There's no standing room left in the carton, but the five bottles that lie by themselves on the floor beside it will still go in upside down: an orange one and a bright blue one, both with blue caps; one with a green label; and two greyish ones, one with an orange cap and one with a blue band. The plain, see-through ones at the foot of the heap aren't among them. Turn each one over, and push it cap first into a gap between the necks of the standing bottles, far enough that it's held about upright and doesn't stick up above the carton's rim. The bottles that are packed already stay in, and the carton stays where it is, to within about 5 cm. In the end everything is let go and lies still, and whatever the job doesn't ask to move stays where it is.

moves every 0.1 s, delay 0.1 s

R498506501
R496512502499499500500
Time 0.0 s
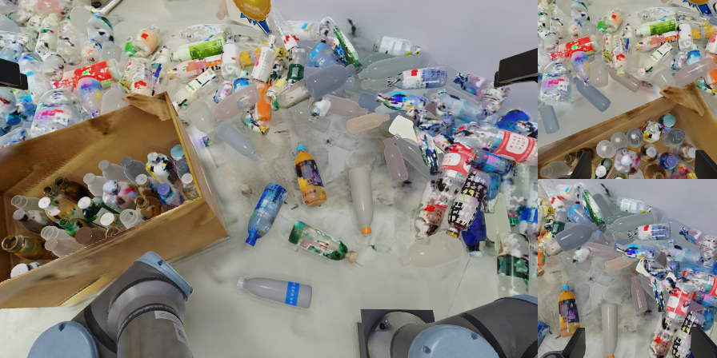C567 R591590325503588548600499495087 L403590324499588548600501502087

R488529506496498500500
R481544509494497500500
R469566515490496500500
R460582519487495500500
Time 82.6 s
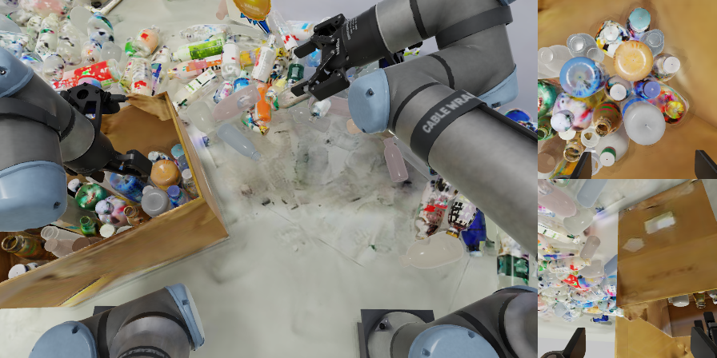C567 R509616350424564507491499400087 L424636308504600503600496498087

L460425484
L467445487
L474460489
L483476493
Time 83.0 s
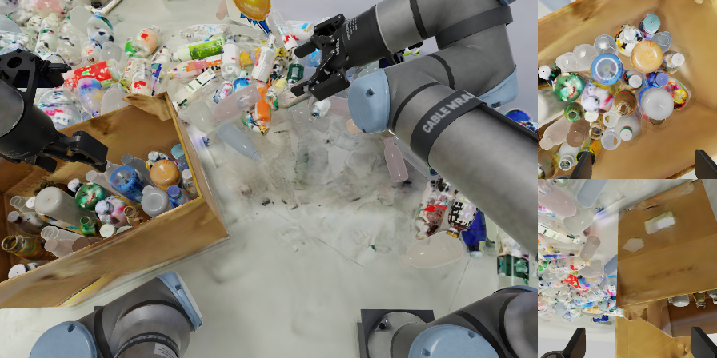C567 R509616350424564507491499400087 L416622305504600503600496498087

L490486496
L495493498
L497497499
hold
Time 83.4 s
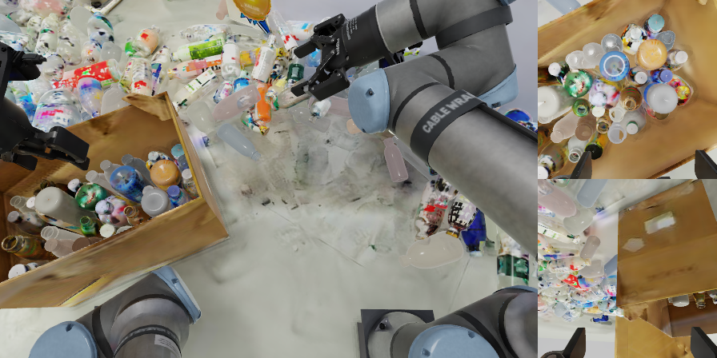C567 R509616350424564507491499400087 L414618304504600503600496498087

hold
hold
hold
hold
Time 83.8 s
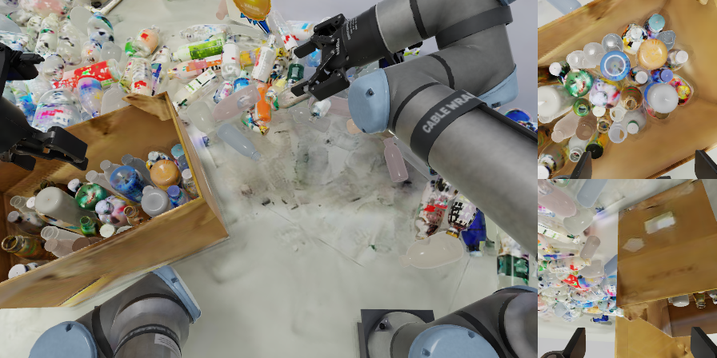C567 R509616350424564507491499400087 L414618304504600503600496498087

hold
hold
hold
hold
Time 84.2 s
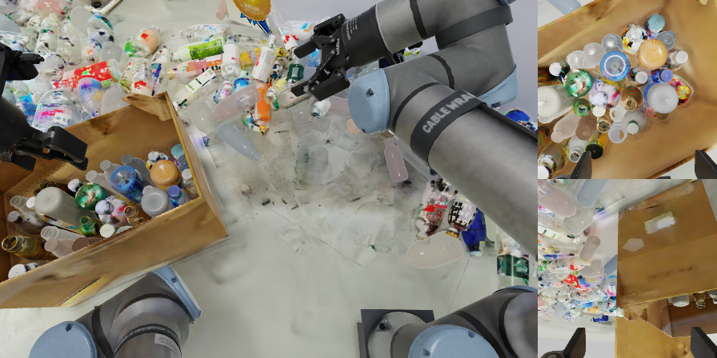C567 R509616350424564507491499400087 L414618304504600503600496498087

hold
hold
hold
hold
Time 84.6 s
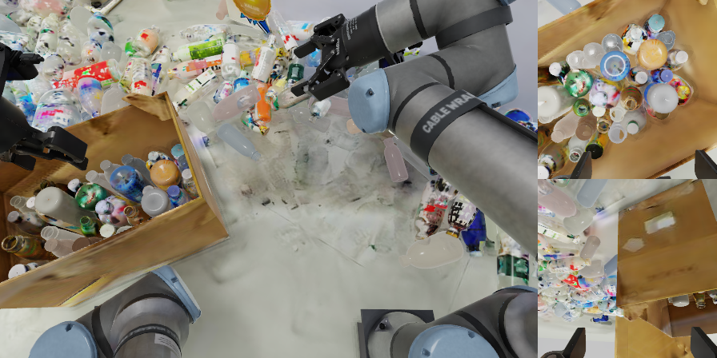C567 R509616350424564507491499400087 L414618304504600503600496498087

hold
hold
hold
hold
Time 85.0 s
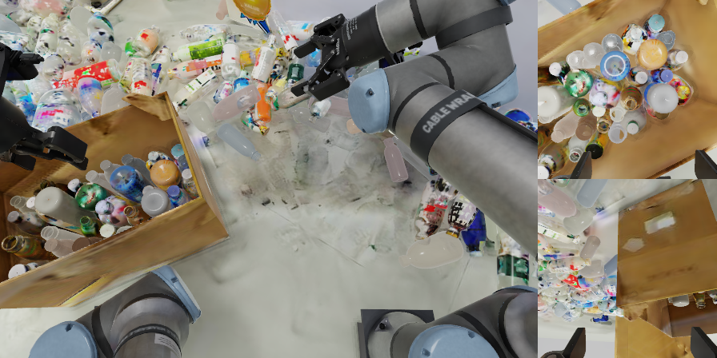C567 R509616350424564507491499400087 L414618304504600503600496498087

done
